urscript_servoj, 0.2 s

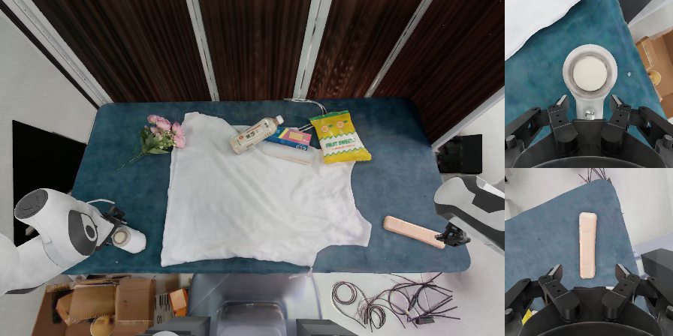R joints -21 3 -17 -141 2 144 24, 377 -547 149, 0 0 -100, -95 32 0, 85. L joints 14 6 15 -155 -5 161 105, 351 450 63, 0 0 -100, -89 45 0, 65. Camera 212 -28 878, 42 3 -91, 2 -100 -3
servoj([-0.3703, 0.0511, -0.3025, -2.4600, 0.0291, 2.5088, 0.4252]) # right
rq_move(1) # right
servoj([0.2413, 0.1091, 0.2567, -2.7095, -0.0900, 2.8125, 1.8384]) # left
rq_move(61) # left

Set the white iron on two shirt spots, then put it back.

rq_move(0) # right
servoj([0.2374, 0.0684, 0.2732, -2.7120, -0.0529, 2.7750, 1.8054]) # left
rq_move(1) # left
